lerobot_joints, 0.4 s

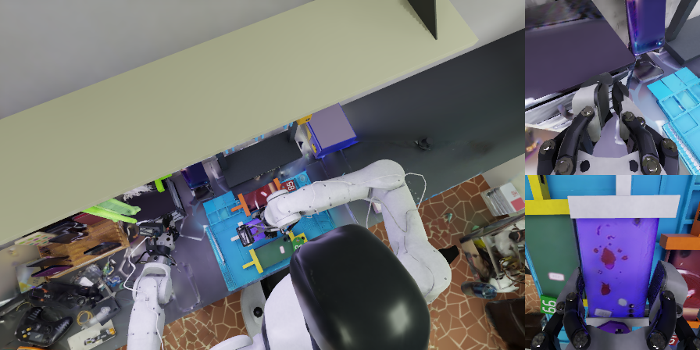R joints -15 -66 -1 -105 -23 -6 71, 301 40 67, -1 30 -95, 100 0 -1, 83. L joints -79 22 101 -107 32 -6 2, 459 328 136, 84 -42 -34, -44 -90 0, 0. Camera 190 89 1228, 24 -11 -96, -41 -91 0
{"right_j1.pos": -14.7, "right_j2.pos": -66.2, "right_j3.pos": -0.8, "right_j4.pos": -105.5, "right_j5.pos": -23.2, "right_j6.pos": -6.5, "right_j7.pos": 71.3, "right_grip.pos": 69, "left_j1.pos": -78.8, "left_j2.pos": 21.7, "left_j3.pos": 100.5, "left_j4.pos": -106.6, "left_j5.pos": 31.6, "left_j6.pos": -5.9, "left_j7.pos": 2.5, "left_grip.pos": 0}

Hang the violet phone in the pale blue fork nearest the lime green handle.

{"right_j1.pos": -14.3, "right_j2.pos": -66.1, "right_j3.pos": -0.3, "right_j4.pos": -105.8, "right_j5.pos": -23.0, "right_j6.pos": -6.3, "right_j7.pos": 71.4, "right_grip.pos": 51, "left_j1.pos": -78.8, "left_j2.pos": 21.7, "left_j3.pos": 100.5, "left_j4.pos": -106.6, "left_j5.pos": 31.7, "left_j6.pos": -5.9, "left_j7.pos": 2.5, "left_grip.pos": 0}
